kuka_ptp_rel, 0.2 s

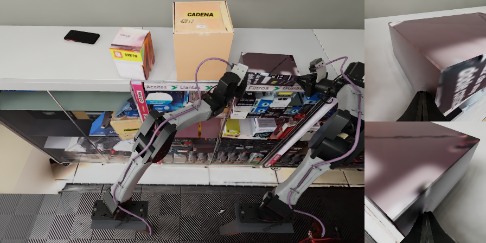R joints -34 119 106 -39 -59 -50, 492 -441 30, 74 53 -41, 59 -80 3, 0. L joints -48 134 112 10 -13 -5, 492 -198 31, 81 -55 -20, -55 -83 4, 0. Camera -116 37 643, 54 1 -84, 2 -100 0

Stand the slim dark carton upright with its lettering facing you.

R: PTP_REL {A1 0.08, A2 0.02, A3 0.08, A4 -0.12, A5 0.04, A6 -0.10}
L: PTP_REL {A1 0.07, A2 0.00, A3 0.07, A4 -0.15, A5 0.05, A6 0.11}
